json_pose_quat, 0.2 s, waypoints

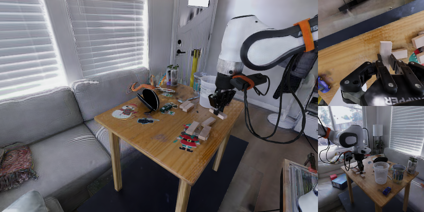R 439 -17 61, 0 -1 -100, 42 91 -1, 24. Camera 336 588 404, 48 -72 -50, -82 -57 2
{"arm": {"position": [0.439, -0.017, 0.061], "rotation": [0.001, 0.214, 0.977, -0.004], "gripper": 0.024}}

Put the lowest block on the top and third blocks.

{"arm": {"position": [0.463, 0.071, 0.073], "rotation": [0.002, 0.046, 0.999, -0.001], "gripper": 0.000}}
